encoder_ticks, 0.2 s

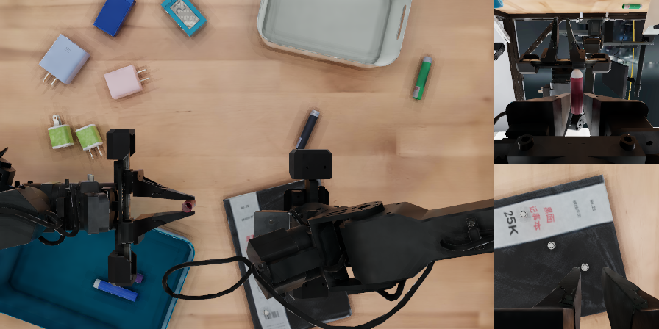R joints 18 109 77 -45 4 17, -101 -70 74, 0 26 -97, 100 -1 0, 16. L joints -18 97 19 77 -18 -1, -75 66 157, -1 -100 -3, 100 -1 1, 13. Camera 4 -3 858, -4 -1 -100, -1 -100 1
2251,3284,2929,1539,2095,2236,16,1849,3152,2267,2920,1844,2042,13

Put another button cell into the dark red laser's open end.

2255,3288,2910,1550,2094,2241,16,1849,3152,2267,2920,1844,2042,0
